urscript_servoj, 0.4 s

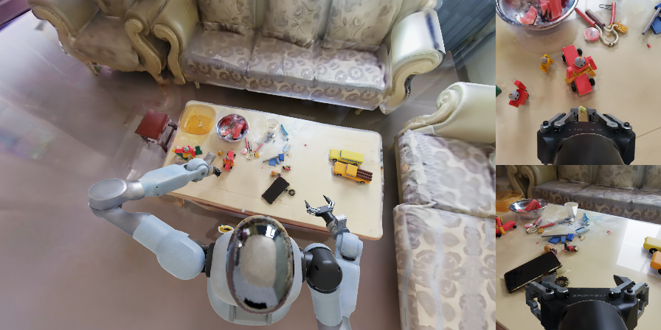R joints -113 76 71 137 20 -31 -38, 303 -313 145, 79 25 -56, 30 -95 -1, 103. L joints -44 -28 100 -113 -107 35 -22, 457 217 72, 32 -20 -93, -51 -86 1, 16. Camera 44 23 1186, 38 2 -92, 5 -100 0
servoj([-1.9661, 1.3186, 1.2390, 2.3862, 0.3471, -0.5494, -0.6716]) # right
rq_move(0) # right
servoj([-0.7751, -0.4912, 1.7475, -1.9657, -1.8733, 0.6132, -0.3797]) # left
rq_move(215) # left

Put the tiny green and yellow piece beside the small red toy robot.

servoj([-0.8729, -0.4325, 1.8595, -1.8860, -1.7543, 0.6290, -0.1993]) # left
rq_move(231) # left
